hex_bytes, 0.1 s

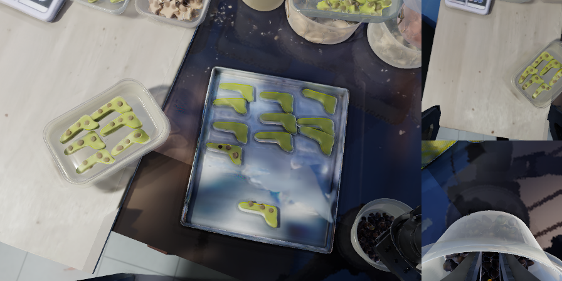R 299 727 21, -1 100 -1, -77 -1 -64, 14. L -339 428 199, 8 88 47, 98 1 -19, 90. Camera 756, 0 96 27, 100 0 0

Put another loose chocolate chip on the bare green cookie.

7FE7F98008007F7800F7D800800800800800800000
